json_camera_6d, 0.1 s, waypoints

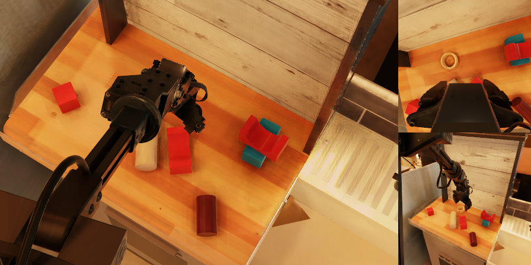R -30 -36 823, 7 6 100, 70 71 -9, 56. Camera 844, 0 -37 -93
{"arm": {"position": [-0.030, -0.036, 0.823], "rotation": [0.708, -0.706, -0.009, 0.702, 0.706, -0.095], "gripper": 0.056}}

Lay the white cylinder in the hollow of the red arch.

{"arm": {"position": [-0.036, -0.030, 0.824], "rotation": [0.650, -0.759, 0.030, 0.757, 0.645, -0.100], "gripper": 0.037}}
